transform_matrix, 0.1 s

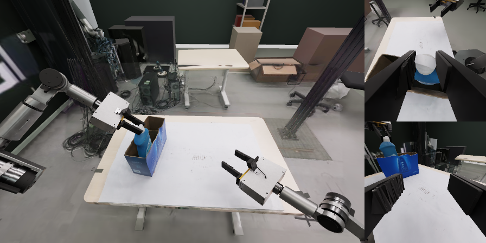R 615 -192 167, 74 63 -21, 65 -76 0, 72. L 711 175 248, -5 -76 -65, -100 7 -1, 30. Base. Camera 296 -2 680, 72 1 -69, 1 -100 0
right matrix: 0.163 0.647 0.744 0.615 0.134 -0.762 0.633 -0.192 0.977 -0.004 -0.211 0.167; gripper: 0.072
left matrix: -0.049 -0.998 -0.048 0.711 -0.647 0.068 -0.760 0.175 0.761 -0.006 -0.648 0.248; gripper: 0.030
base: 0.000 0.000 0.000

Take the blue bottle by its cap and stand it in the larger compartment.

right matrix: 0.163 0.647 0.745 0.615 0.133 -0.763 0.633 -0.192 0.978 -0.004 -0.210 0.167; gripper: 0.071
left matrix: -0.047 -0.998 -0.048 0.711 -0.648 0.067 -0.758 0.176 0.760 -0.005 -0.650 0.218; gripper: 0.000
base: 0.000 0.000 -0.001
